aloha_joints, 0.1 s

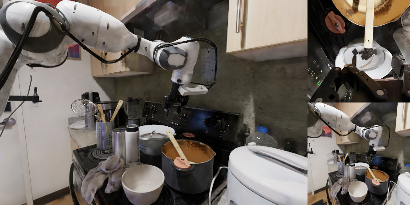R joints 14 19 -27 -85 30 102 -99, 670 -13 271, 10 35 -93, -98 20 -3, 70. Camera 159 -478 409, 64 76 -12, 77 -64 0
[0.238, 0.330, -0.467, -1.492, 0.522, 1.781, -1.719, 0.80]

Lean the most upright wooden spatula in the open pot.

[0.235, 0.353, -0.473, -1.454, 0.501, 1.747, -1.693, 0.80]
